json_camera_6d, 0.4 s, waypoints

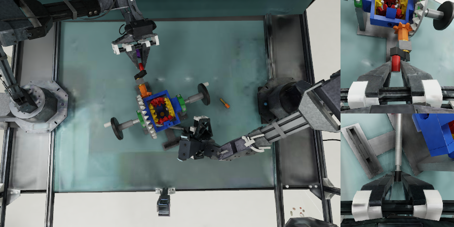R 64 63 774, -48 -27 83, 10 -96 -25, 13. L -105 -168 720, 15 87 47, -89 33 -32, 13. Camera 797, 2 -16 -99
{"right": {"position": [0.064, 0.063, 0.774], "rotation": [-0.871, 0.040, -0.490, 0.097, -0.963, -0.251], "gripper": 0.013}, "left": {"position": [-0.105, -0.168, 0.720], "rotation": [0.432, 0.373, -0.821, -0.890, 0.327, -0.319], "gripper": 0.013}}

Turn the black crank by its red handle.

{"right": {"position": [0.065, 0.074, 0.768], "rotation": [-0.861, 0.080, -0.503, 0.053, -0.968, -0.245], "gripper": 0.000}, "left": {"position": [-0.106, -0.168, 0.720], "rotation": [0.435, 0.375, -0.818, -0.888, 0.326, -0.323], "gripper": 0.008}}
